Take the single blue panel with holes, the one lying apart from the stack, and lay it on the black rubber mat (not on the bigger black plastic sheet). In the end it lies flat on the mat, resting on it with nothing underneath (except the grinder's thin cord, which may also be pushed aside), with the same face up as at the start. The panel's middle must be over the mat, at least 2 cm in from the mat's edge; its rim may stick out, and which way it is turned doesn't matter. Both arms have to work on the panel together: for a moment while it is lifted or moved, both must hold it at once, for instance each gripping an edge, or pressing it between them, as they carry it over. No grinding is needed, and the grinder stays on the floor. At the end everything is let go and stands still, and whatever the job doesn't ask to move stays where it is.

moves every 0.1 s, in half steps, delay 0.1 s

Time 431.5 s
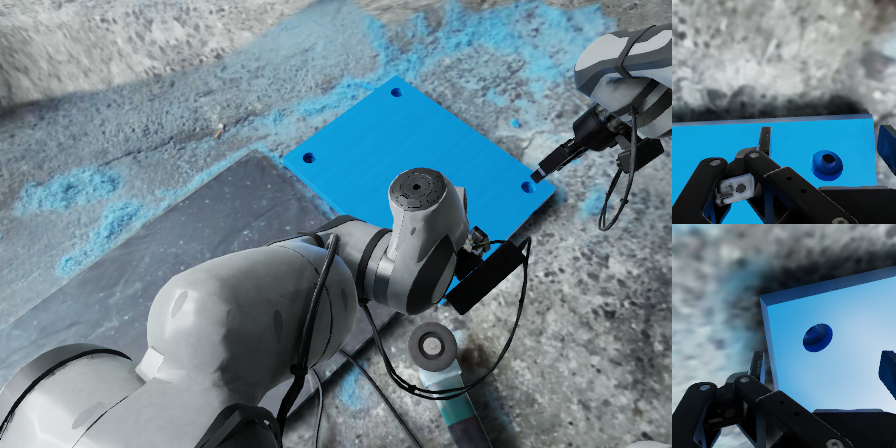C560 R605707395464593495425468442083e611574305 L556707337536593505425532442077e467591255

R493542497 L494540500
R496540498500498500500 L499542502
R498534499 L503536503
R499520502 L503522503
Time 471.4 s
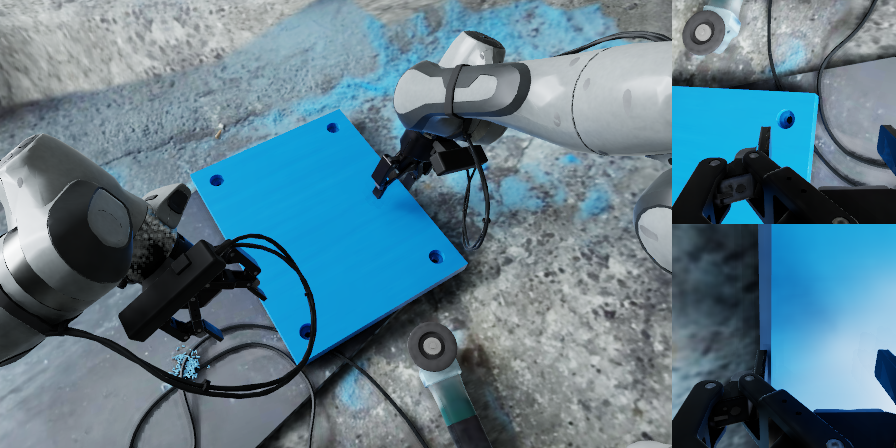C560 R527710386465591477423458451078e591587308 L468669306552584483427533440077e445557211

R500500500
hold
hold
hold
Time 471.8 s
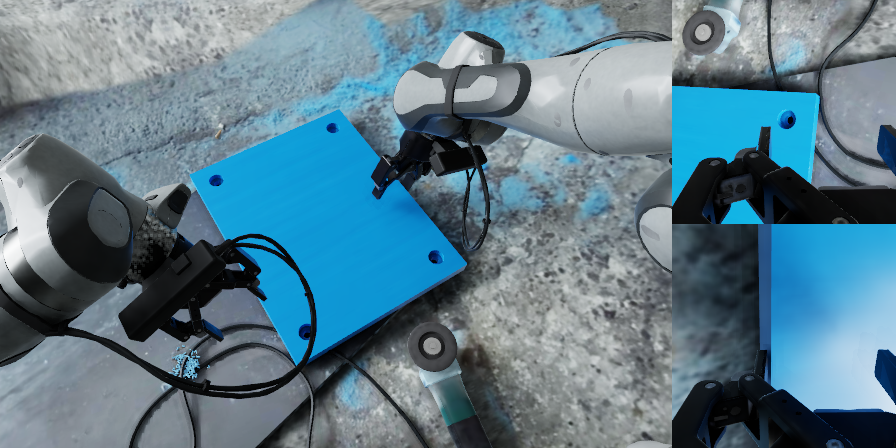C560 R526710386465591477423458451078e591586308 L468669306552584483427533440077e445557211

hold
R496500498499500502500
R493502495498500504500
R488498493
R481496488497502503500
R478494486
R475494483
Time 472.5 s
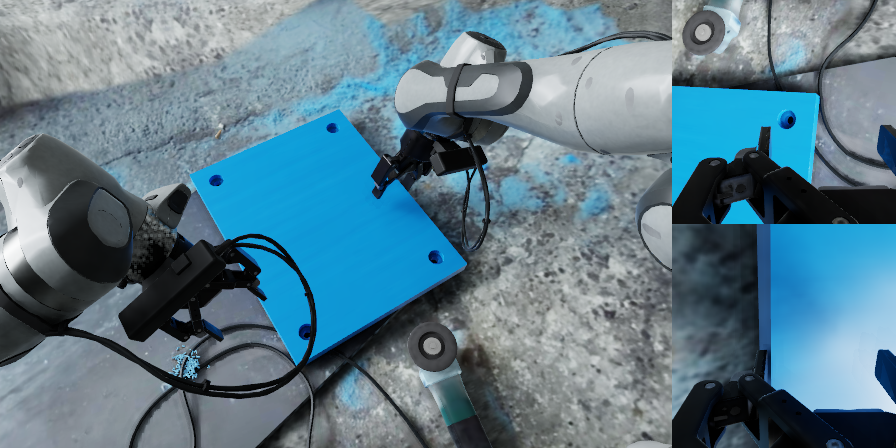C560 R526710386464591477423458452078e591586308 L468669306552584483427533440077e445557211

R471492481
R466490477
R464488476
R464486476
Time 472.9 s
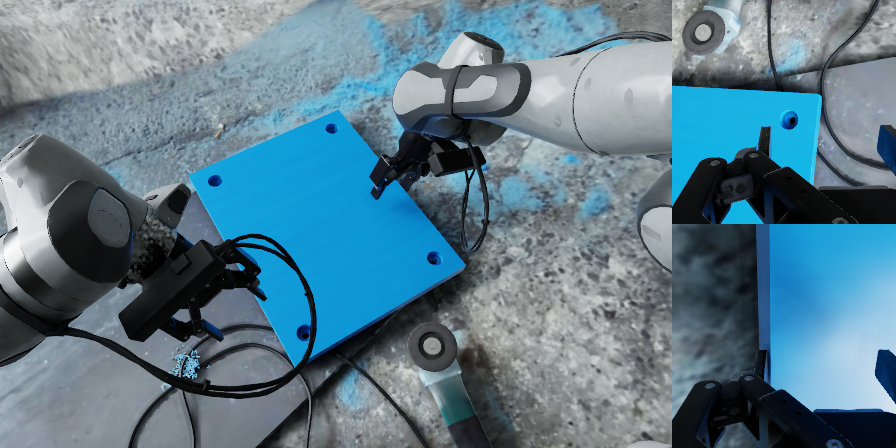C560 R526710385465591477423458452078e591586308 L468669306552584483427533440077e445557211

R500500500500500500500
R500500500
R508504506
R507504505
